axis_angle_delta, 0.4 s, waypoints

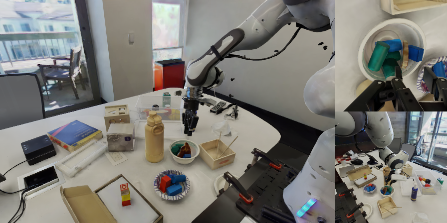R 502 -29 147, -24 31 -92, -86 36 35, 38. Camera 30 523 648, 66 -58 -47, -65 -76 2

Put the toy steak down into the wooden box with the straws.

position: -0.6 1.6 -5.0; rotation: 0.60 0.78 0.21 7.6
